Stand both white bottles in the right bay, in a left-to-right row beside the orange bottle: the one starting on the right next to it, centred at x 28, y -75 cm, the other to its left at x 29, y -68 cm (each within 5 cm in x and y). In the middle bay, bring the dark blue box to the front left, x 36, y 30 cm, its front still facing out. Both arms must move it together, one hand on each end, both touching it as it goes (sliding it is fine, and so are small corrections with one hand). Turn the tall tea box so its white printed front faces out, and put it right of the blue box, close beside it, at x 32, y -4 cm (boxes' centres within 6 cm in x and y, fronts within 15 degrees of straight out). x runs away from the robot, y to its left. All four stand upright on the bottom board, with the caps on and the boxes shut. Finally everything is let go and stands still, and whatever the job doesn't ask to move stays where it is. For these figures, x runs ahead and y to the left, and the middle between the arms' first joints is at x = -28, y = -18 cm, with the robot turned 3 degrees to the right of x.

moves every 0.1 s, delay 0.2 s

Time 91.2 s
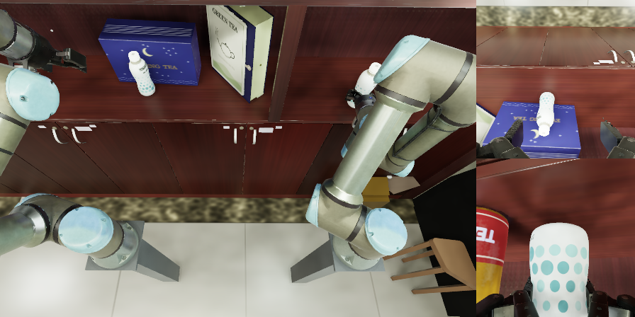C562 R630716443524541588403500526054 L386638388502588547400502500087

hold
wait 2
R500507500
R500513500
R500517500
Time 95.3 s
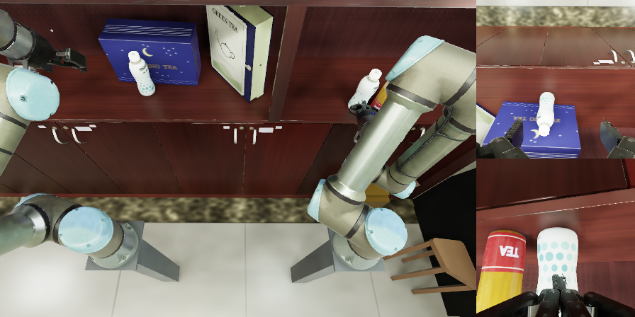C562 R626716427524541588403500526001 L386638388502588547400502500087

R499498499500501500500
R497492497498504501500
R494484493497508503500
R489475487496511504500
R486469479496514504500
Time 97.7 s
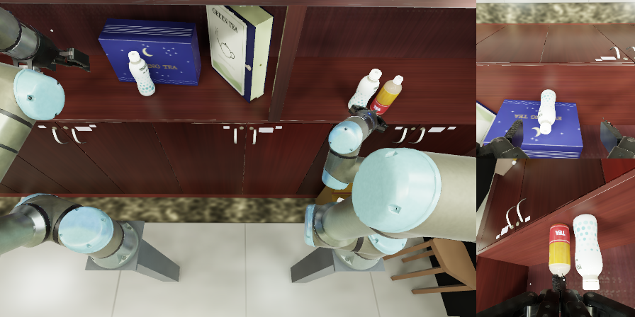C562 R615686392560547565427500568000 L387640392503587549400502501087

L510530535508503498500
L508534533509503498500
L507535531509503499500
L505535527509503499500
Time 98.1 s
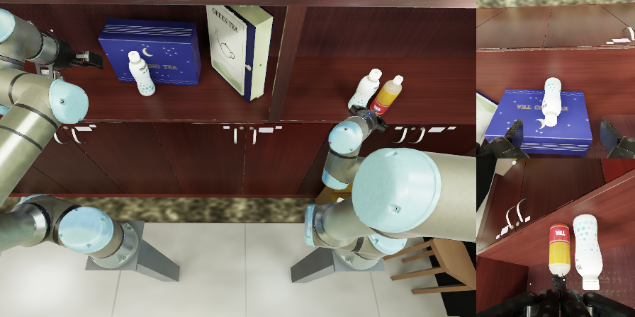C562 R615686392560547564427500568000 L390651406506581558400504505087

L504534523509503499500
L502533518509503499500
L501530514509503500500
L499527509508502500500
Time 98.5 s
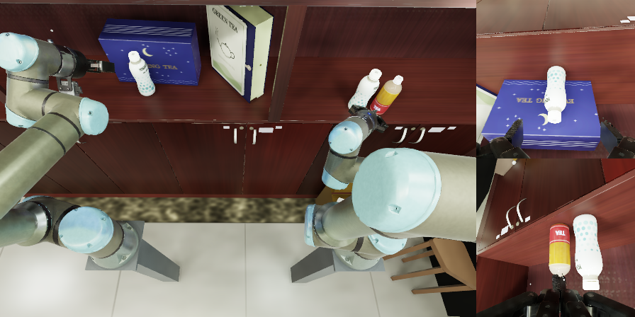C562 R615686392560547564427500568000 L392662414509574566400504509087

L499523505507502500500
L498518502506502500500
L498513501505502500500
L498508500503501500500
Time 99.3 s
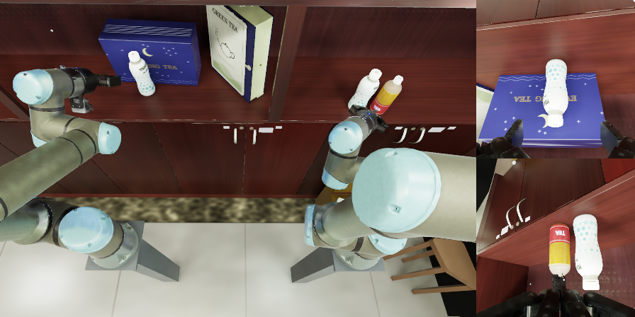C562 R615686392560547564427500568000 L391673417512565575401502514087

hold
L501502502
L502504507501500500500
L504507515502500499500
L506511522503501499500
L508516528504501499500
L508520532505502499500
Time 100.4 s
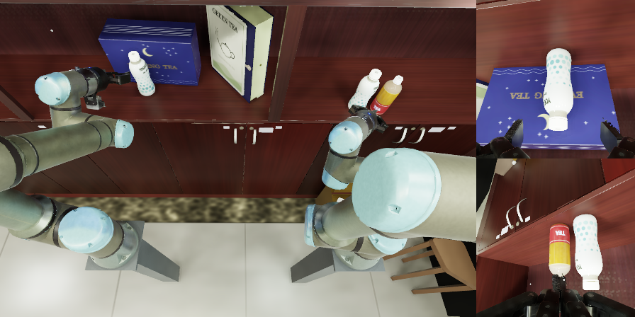C562 R615686392560547564427500568000 L394684433514557581401503516087

L504542526507501499500
L503543521507501500500
L501544516507502500500
L501542511506502500500
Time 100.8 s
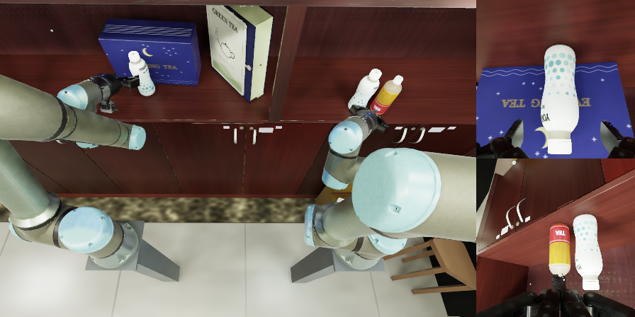C562 R615686392560547564427500568000 L396699443517550585402502518087

L500539506506502499500
L499534502505501499500
L498529499504501500500
L498522499
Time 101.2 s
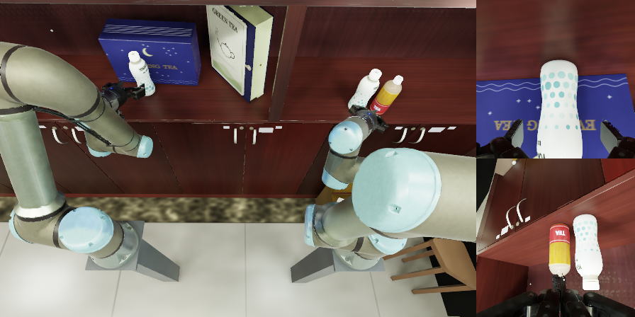C562 R615686392560547564427500568000 L396713446519543588402501521087

L499513499502500500500
L499506500
hold
hold
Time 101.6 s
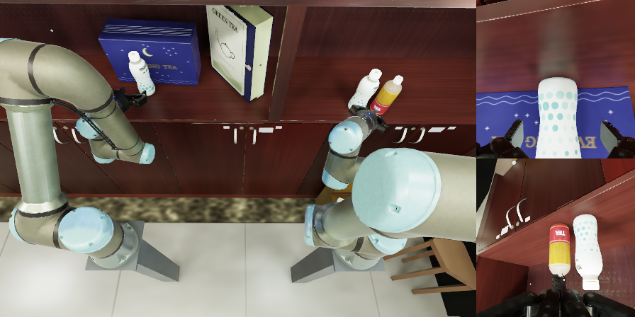C562 R615686392560547564427500568000 L395719445519541589402500521087

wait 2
L502501506
L503503512
L505505516
L504505516
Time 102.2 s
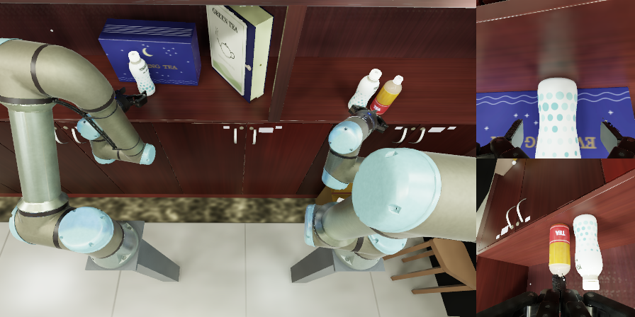C562 R615686392560547564427500568000 L395719446519541589402500521087

L504505515
L504505515
L504505515
L503503511
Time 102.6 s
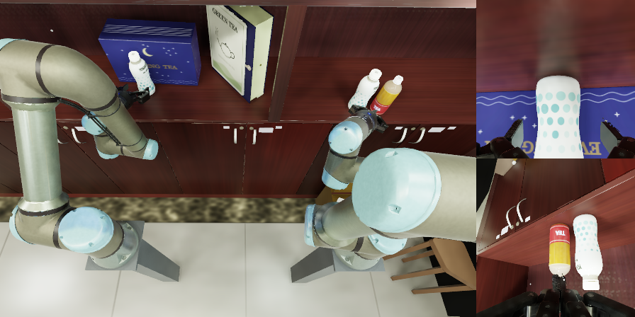C562 R615686392560547564427500568000 L397721453519541589402500521087

L503502512
L503501512
L504501516
L504501516
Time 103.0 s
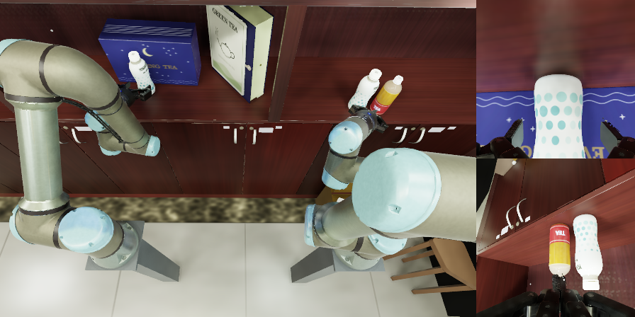C562 R615686392560547564427500568000 L398722456519541589402500521087

L504501516
L504500515
L504500513
L504500512
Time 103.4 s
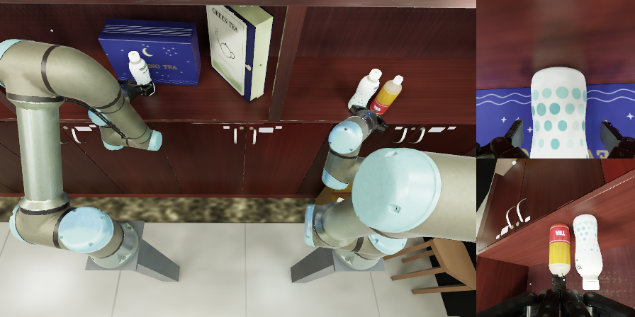C562 R615686392560547564427500568000 L399722462519541589402500521087

L502501508
L501501504500500500460
L500501500500500500460
L500500500500500500460
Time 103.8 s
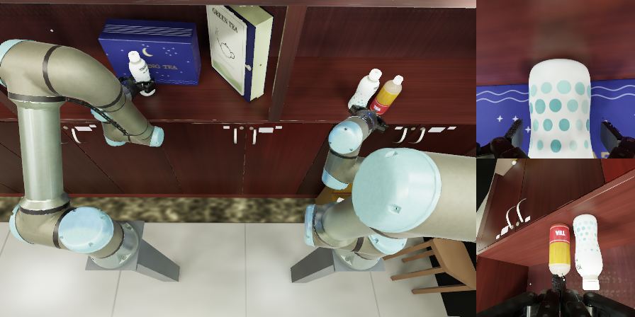C562 R615686392560547564427500568000 L400722466519541589402500521086

L500500500500500500460
L500500500500500500460
L500500500500500500460
L500500500500500500460
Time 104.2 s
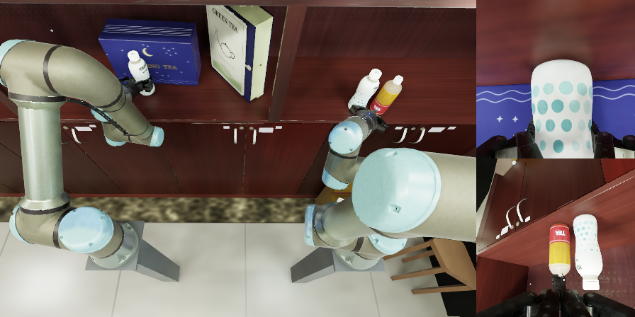C562 R615686392560547564427500568000 L400722466519540590402500521055

L500501500499500500460
hold
hold
hold
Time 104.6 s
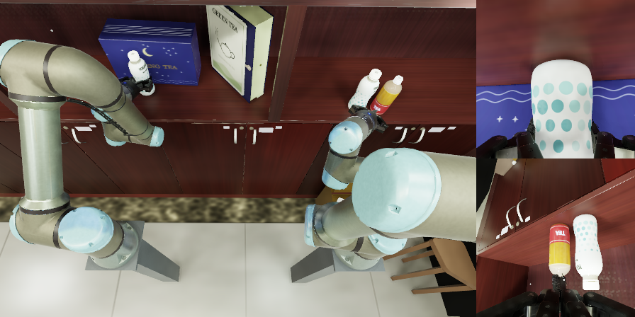C562 R615686392560547564427500568000 L400722466519541589402500521055

hold
L500494498
L499489496
L499484494
L499481495
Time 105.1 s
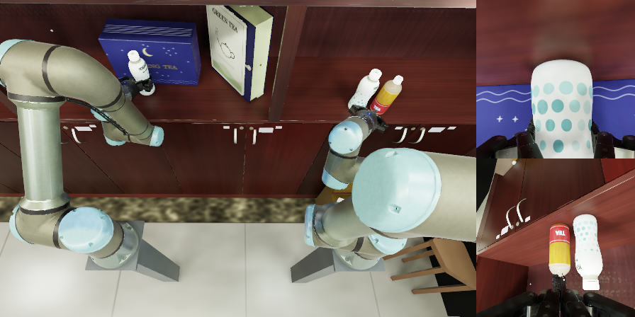C562 R615686392560547564427500568000 L400722466519541589402500521055

L499481495
L499481495
L499486496
L499491498
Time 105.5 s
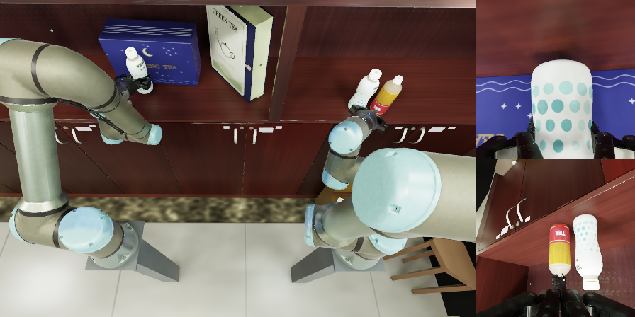C562 R615686392560547564427500568000 L399716464519542589402500521055

L500496500
L500497500
L500497500
L500497500
hold
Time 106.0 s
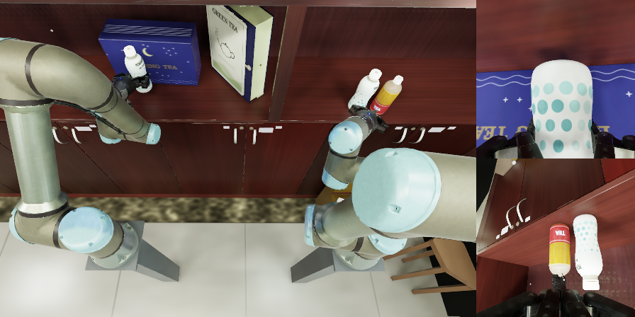C562 R615686392560547564427500568000 L399714463519541589402500521055

hold
hold
hold
L505500500500501500490
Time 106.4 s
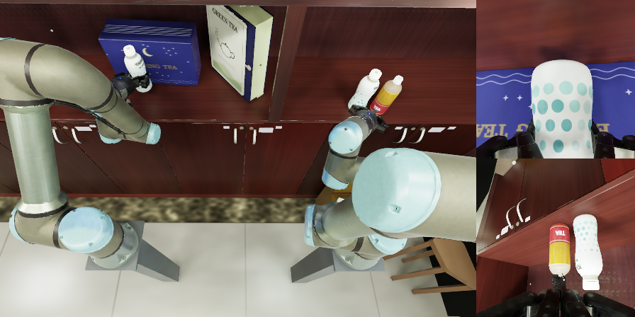C562 R615686392560547564427500568000 L399713463519541589402500521055

L521499498500502500490
L545497495500505500490
L570495490500507500490
L588493484500509500490
L604492475500510500490
L614491465500511500490
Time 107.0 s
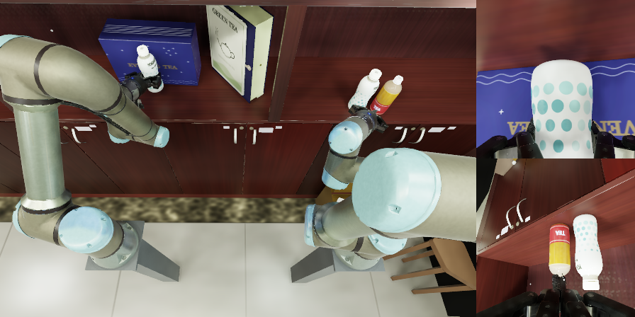C562 R615686392560547564427500568000 L421712461526541588404500528055

L620490453500512500490
L621489442500513500490
L617488432501514499490
L611487423501514499490
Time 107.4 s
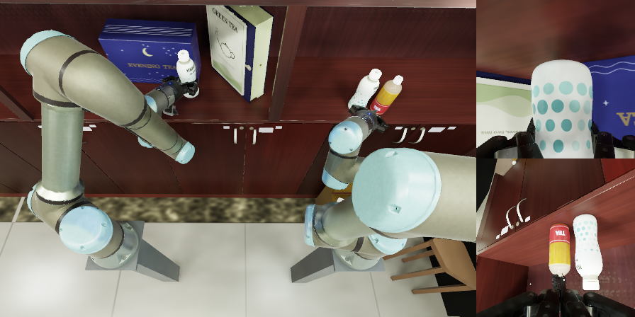C562 R615686392560547564427500568000 L463708447538541583409500542055

L601487417501514498490
L589487416501512499490
L574489419501511499490
L561489425502510499490
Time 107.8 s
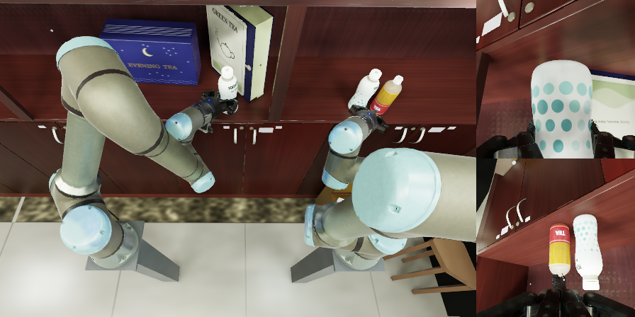C562 R615686392560547564427500568000 L501703419553539576418501557055

L546491436501509498490
L533493451501507498490
L519496469500504499490
L509498486
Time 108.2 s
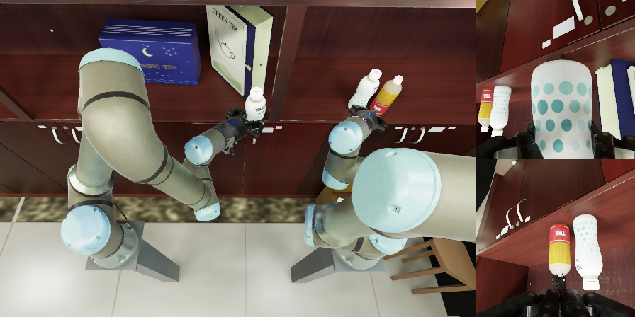C562 R615686392560547564427500568000 L520700398561537570424501565055

L502500497
hold
hold
hold
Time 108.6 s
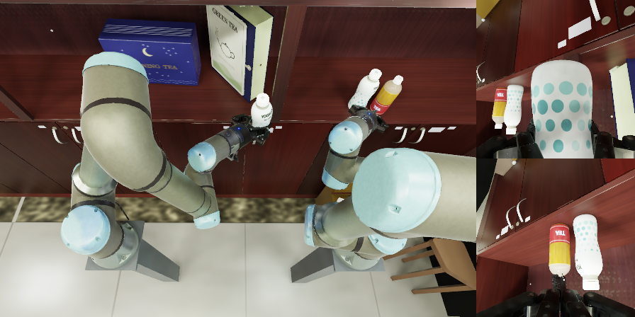C562 R615686392560547564427500568000 L523699393563536569426502567054

L503501501
L511502503
L522504506
L534507510500501501490
L544509514
L554511518500502502490
L560512521
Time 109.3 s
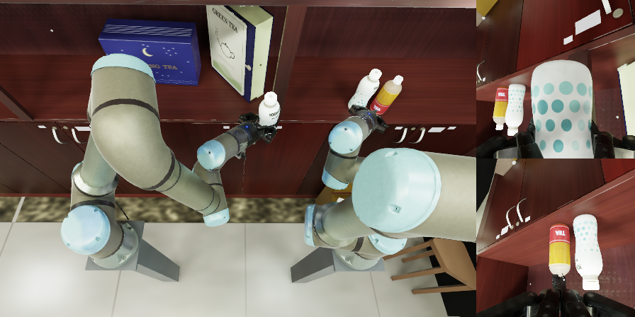C562 R615686392560547564427500568000 L532700395563536568426502567055

L566512524499502501490
L568513526499502501490
L570514529
L569515532500502502490
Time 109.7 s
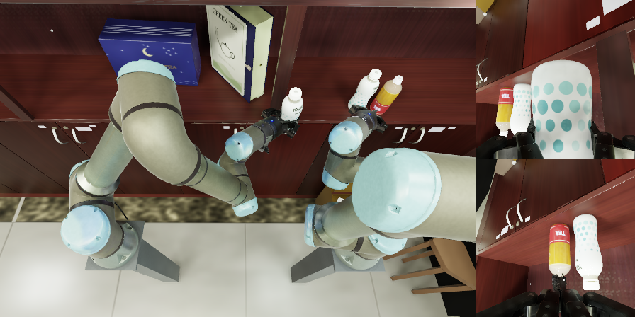C562 R615686392560547564427500568000 L553704404564537567428501569054

L569514534500503501490
L565514535499503502490
L562514536499503501490
L556513536
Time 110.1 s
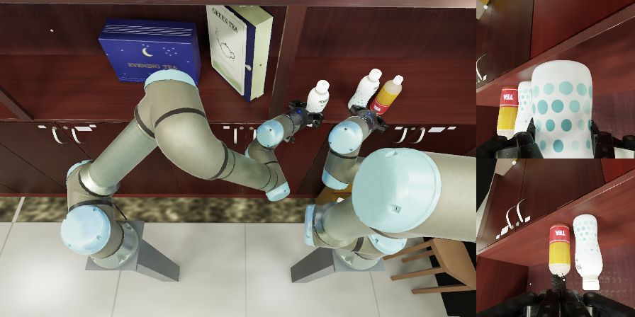C562 R615686392560547564427500568000 L581709417566539564430501572054

L551513535500502501490
L545512533500502501490
L538511531500503501490
L532509528
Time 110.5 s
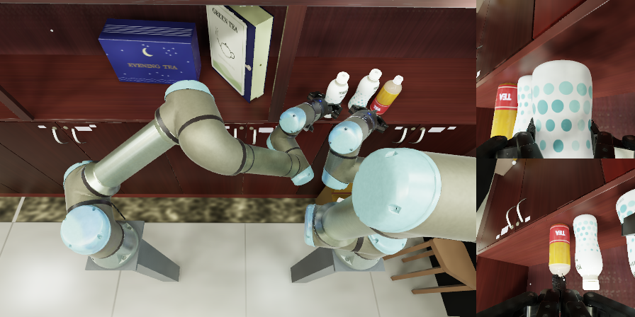C562 R615686392560547564427500568000 L600713431567540562432500573054

L526509525500502501490
L521508521
L516507518
L511505513499501501490
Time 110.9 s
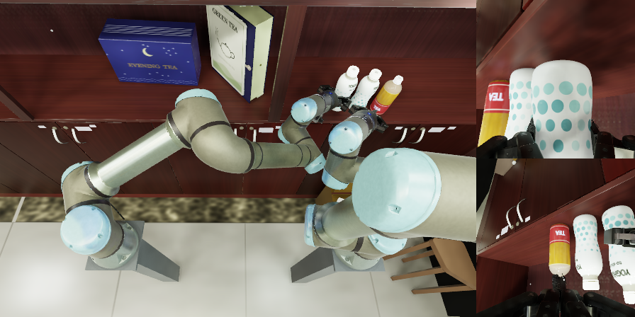C562 R615686392560547564427500568000 L610715440569540561434500575054

L506504508
L502503503
L501503500
L501502500
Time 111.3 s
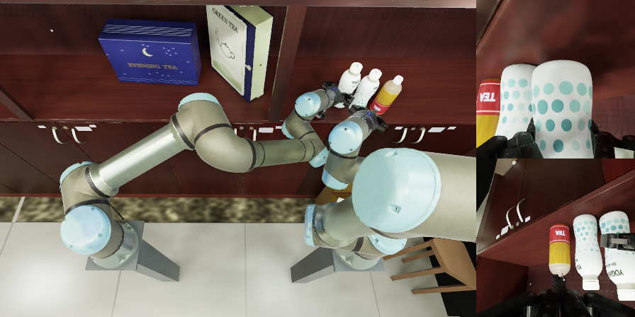C562 R615686392560547564427500568000 L613716444569541560434500576054

L500502500
hold
hold
hold
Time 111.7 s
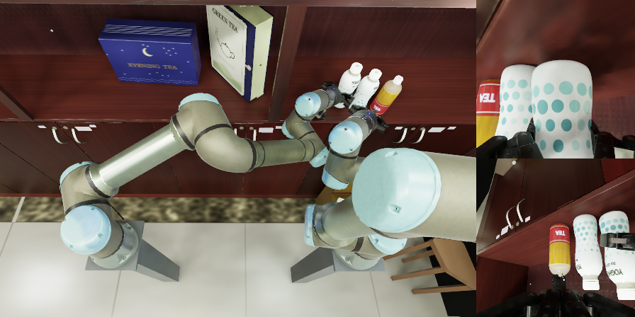C562 R615686392560547564427500568000 L613716444569541560434500576054

hold
L500506500
L500512500
L500516500
L501513500
L501510500
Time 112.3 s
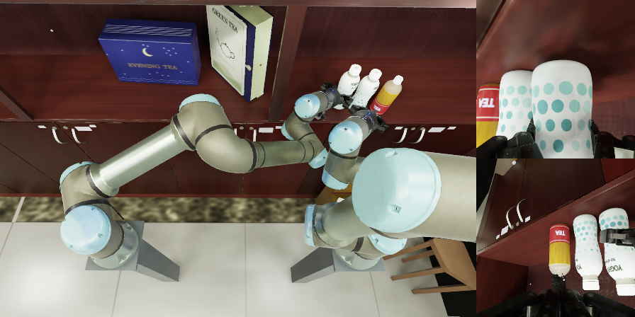C562 R615686392560547564427500568000 L613720444569541560434500576054

L500506500500500500518
L500503500500500500518
L500503500500500500518
L500503500500500500512
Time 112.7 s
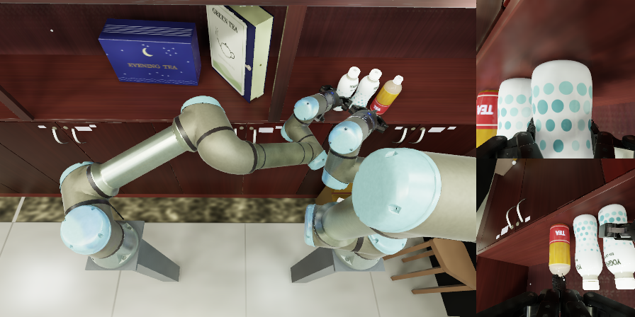C562 R615686392560547564427500568000 L613721444569541560434500576060

L500503500
L500503500
L500503500
L500501500
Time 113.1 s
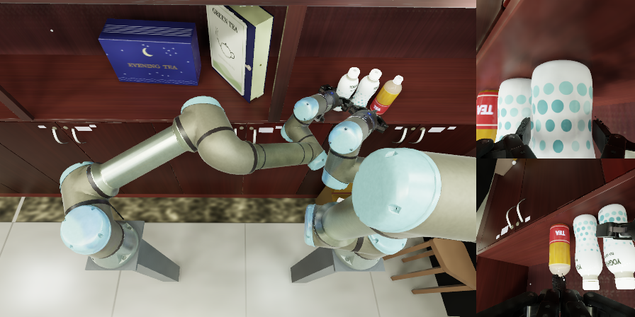C562 R615686392560547564427500568000 L613722444569540560434500576072

hold
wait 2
L495499496
L490499492
L487498489
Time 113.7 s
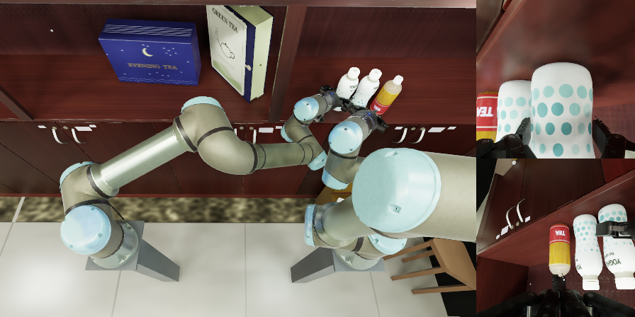C562 R615686392560547564427500568000 L612722444569541560434500576072

L488495489
L489495490
L489495491
L491495492
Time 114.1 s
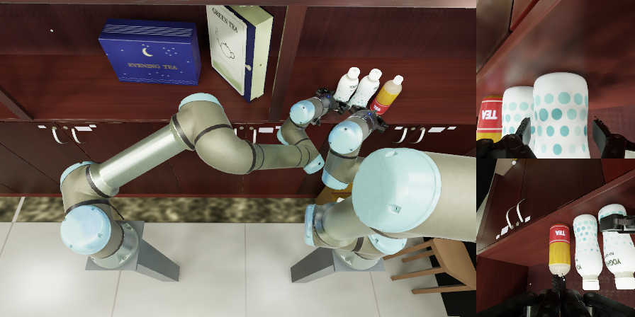C562 R615686392560547564427500568000 L608723440569541560434500576072

L491496492
L493496493
L493496494
L495496496
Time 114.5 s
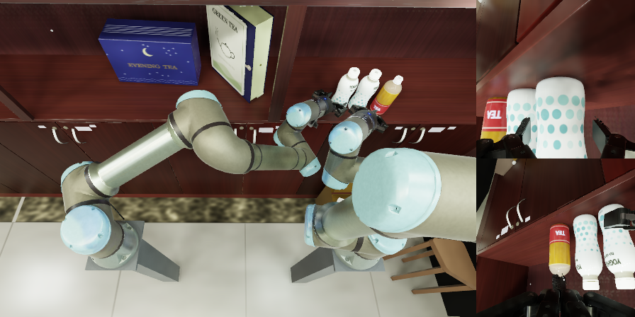C562 R615686392560547564427500568000 L605722437569541560434500576072

L494492495
L493488494
L491484492
L492484492
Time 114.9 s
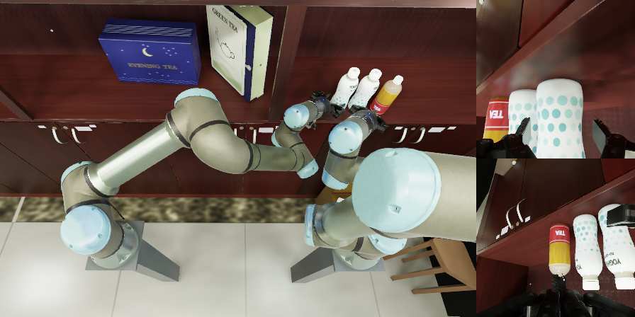C562 R615686392560547564427500568000 L602721435569541560434500576072

L494487494
L497492497
L499496499
L500497500
